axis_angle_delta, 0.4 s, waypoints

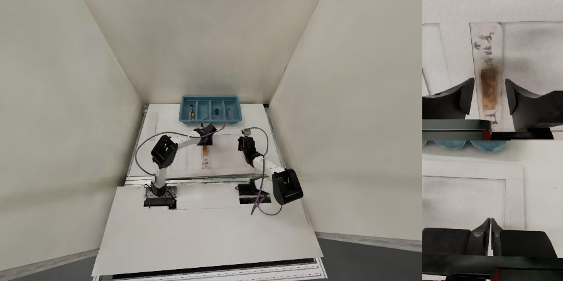R 316 -245 96, 87 5 -49, 6 -100 0, 3. L 340 16 60, 52 0 -86, 2 -100 2, 60. Camera -181 -1 968, 51 -3 -86, -3 -100 1

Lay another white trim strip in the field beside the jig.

right rotation: 0.42 0.09 0.90 0.1; gripper: 0.3
left position: 1.5 1.8 5.8; rotation: -0.65 -0.76 0.01 8.7; gripper: 8.5
